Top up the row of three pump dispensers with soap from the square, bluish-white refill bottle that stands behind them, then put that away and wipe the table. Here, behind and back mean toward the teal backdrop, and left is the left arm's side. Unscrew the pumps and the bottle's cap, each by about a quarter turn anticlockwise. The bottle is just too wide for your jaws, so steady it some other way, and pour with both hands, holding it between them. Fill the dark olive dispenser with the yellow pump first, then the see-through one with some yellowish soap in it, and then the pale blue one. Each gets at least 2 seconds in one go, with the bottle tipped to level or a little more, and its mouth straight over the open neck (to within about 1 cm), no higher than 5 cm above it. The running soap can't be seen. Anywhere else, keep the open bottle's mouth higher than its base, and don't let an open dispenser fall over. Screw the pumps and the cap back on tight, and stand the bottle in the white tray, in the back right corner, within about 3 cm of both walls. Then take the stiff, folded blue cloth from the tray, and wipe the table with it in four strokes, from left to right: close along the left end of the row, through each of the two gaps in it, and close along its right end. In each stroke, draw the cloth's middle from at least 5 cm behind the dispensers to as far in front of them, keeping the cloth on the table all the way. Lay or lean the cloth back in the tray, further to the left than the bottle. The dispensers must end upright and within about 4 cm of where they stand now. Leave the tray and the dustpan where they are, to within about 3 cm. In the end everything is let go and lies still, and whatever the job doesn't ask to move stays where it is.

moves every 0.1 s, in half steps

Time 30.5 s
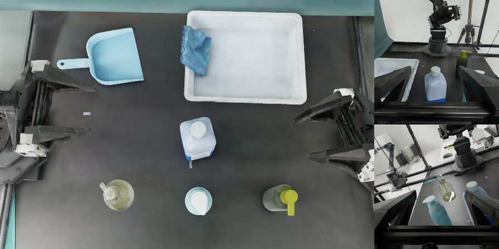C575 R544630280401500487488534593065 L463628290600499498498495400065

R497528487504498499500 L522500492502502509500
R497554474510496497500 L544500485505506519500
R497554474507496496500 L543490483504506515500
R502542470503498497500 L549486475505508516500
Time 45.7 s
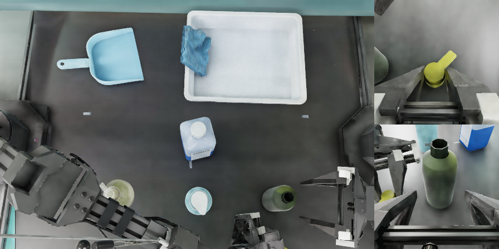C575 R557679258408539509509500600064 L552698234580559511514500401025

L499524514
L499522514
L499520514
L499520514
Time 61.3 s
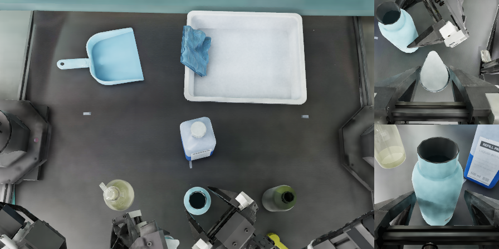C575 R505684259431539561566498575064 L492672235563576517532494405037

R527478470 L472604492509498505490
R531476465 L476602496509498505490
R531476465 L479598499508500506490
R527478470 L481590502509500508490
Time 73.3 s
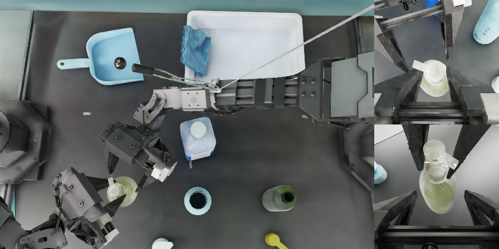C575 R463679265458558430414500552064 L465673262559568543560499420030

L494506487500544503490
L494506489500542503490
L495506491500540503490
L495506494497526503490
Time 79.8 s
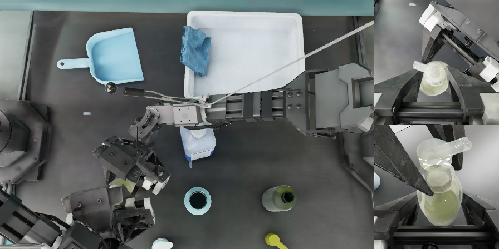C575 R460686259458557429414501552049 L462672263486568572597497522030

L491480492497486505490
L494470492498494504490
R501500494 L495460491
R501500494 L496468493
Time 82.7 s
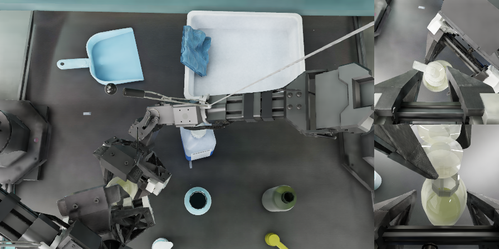C575 R461686259459557429414501551064 L461667262481569570596499527030

R527462545 L504472505504500505490
R529454551 L508446509509500511490
R522468534 L506426508508500509490
R514482517 L502420506504498505490
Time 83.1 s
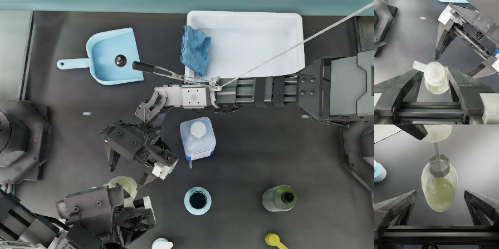C575 R464680267458557429415501552064 L462658263479565573597503525030

R508494504 L501428504
R506494501 L501426504497496497490
R504494502 L499422506493494495490
R506494501 L501440504495496497490
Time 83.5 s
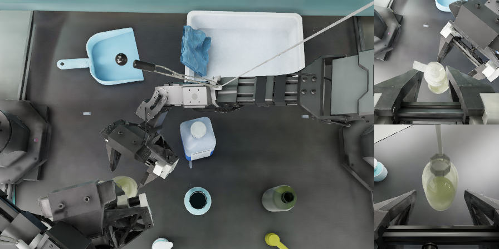C575 R464680267458557429414501552064 L462644263479567571596502526030

R504496502 L501466504482492491490
L503486503471490487490
L501494502462486482490
L501500502459486482490
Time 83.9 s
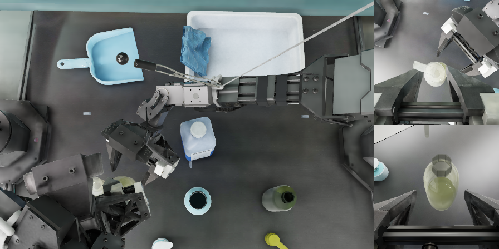C575 R465679267458557429414501551064 L462640262482580557595499531030

L499508496460486483490
L496512493462486485490
L496518488462486485490
L494522487462486485490
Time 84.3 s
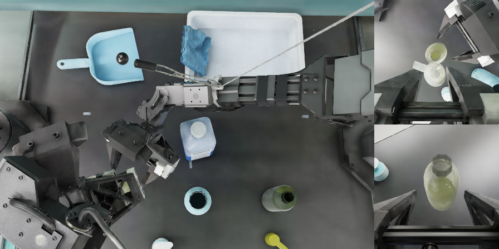C575 R465679267458557429414501551064 L462641260489593534592497538030

L495530481460486486490
L494536477460486486490
L490546469460486486490
L489552465460486486490
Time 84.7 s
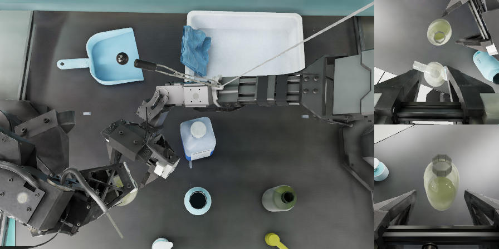C575 R465679267458557429414501551064 L462645256499600509589497545030

L487562462459484487490
L484568459459484487490
L479576455461484490490
L478578454462482492490
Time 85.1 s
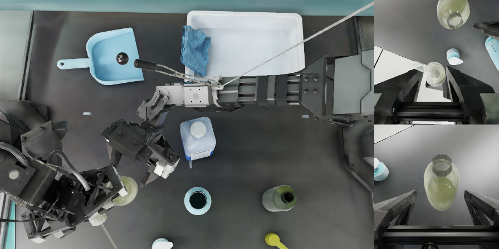C575 R465679267458557429414501551064 L459654248509598485585500552030

L482564466473486496490
L479564465475486497490
L476572461473484496490
L477564462476486496490
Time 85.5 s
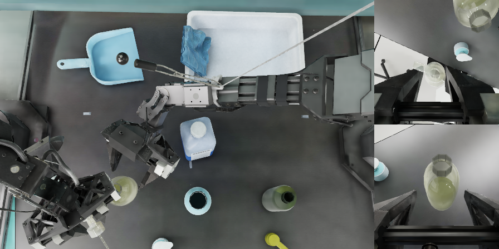C575 R465679267458557429414501551064 L456663242517594470581504558030

L473568460476484496490
L469576458472480494490
L471566464477482498490
L472566469476478496490
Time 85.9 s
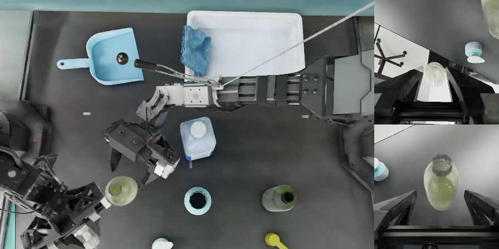C575 R465679267458557429414501551064 L453672236526587458576508565030

L470572470475472495490
L474572475477466491490
L478568482480462491490
L486562493484458490490
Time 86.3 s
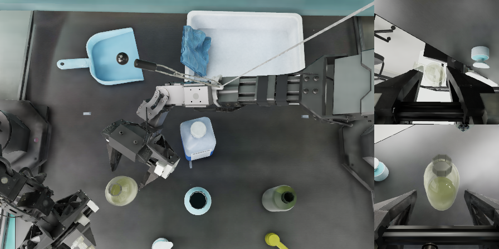C575 R465679267458557429414501551064 L450679230542576451564513576030

L493558504488456492490
L496550511494454492490
L500546516498456491490
L500540518502454493490
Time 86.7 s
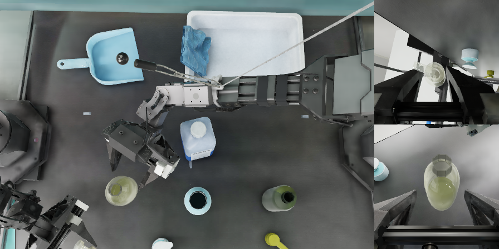C575 R465679267458557429414501551064 L451682229560568458544515588030

L499538521505454493490
L494534521506454495490
L491530518508454494490
L486522511509454495490
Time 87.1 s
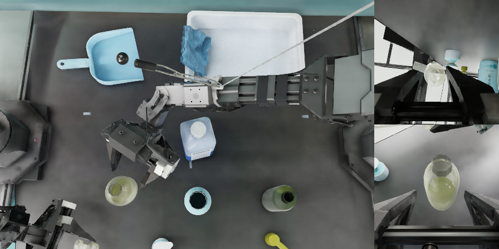C575 R465679267458557429414501551064 L450685231572565476520513597030

L476522509509454498490
L461524503510454500490
L450526502511452501490
L433528498514456504490
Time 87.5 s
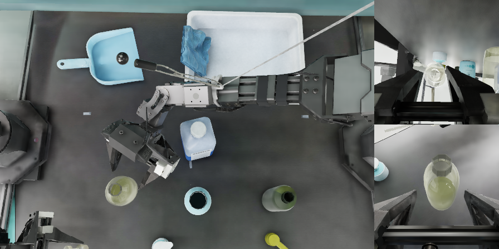C575 R465679267458557429414501551064 L444686230576565498494511599030

L422532496515458509490
L440528500514470507490
L443528503512476505490
L447528505512478505490
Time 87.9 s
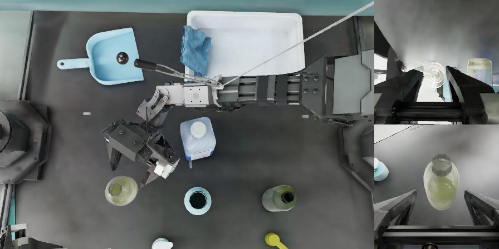C575 R465679267458557429414501551064 L433689228572568513477506597030

L446526503511482507490
L462522508509486505490
L472526507508490504490
L479530509508492501490
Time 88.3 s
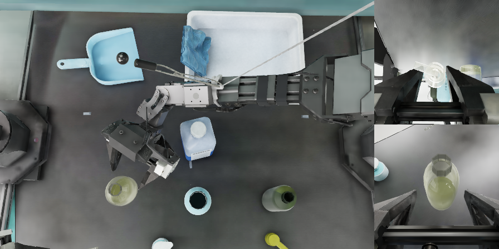C575 R465679267458557429414501551064 L427691227569570519471504595030

L479532509508492501490
L482530510508492501490
L485526513508494501490
L489522512506494501490
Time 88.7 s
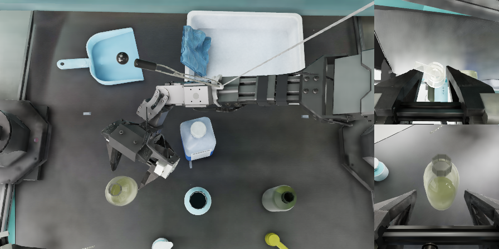C575 R465679267458557429414501551064 L424694226567571521468502595030

L492522512506496498490
L495526512507496499490
L496528511507498499490
L499522511506498498490
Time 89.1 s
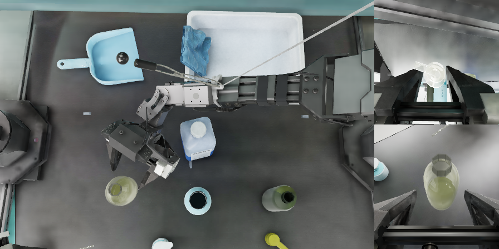C575 R465679267458557429414501551064 L423696226567571522468502595030

L500516513506498498490
L499512514506498498490
L497512513506498498490
L499512514506498498490
L499514514507498499490
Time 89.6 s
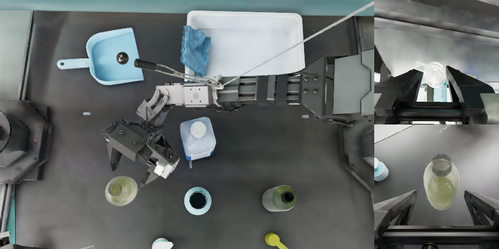C575 R465679267458557429414501551064 L423697226567571522468502595030

L499510511504498499490
L500506510
L499502508
L501502507
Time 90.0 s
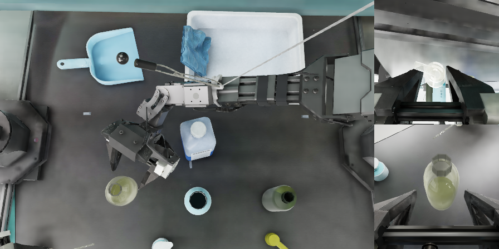C575 R465679267458557429414501551064 L423698227567570523467501594030

L501502504
hold
hold
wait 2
L498500501501500502520
